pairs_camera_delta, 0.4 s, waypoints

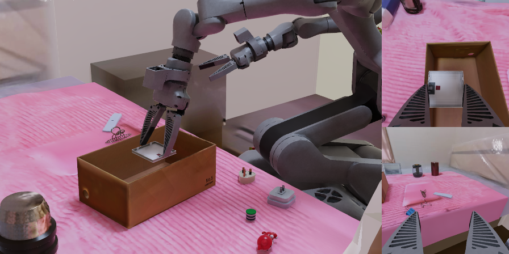R 58 -203 2238, -90 43 -8, -27 -40 88, 119. L -95 51 1611, -29 95 11, -70 -28 66, 82. Camera 833, 0 -92 -38

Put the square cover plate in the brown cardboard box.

L: position x=-5 y=+73 z=+32 rotation rx=-0.3 ry=+0.0 rz=-0.1 grip=-40
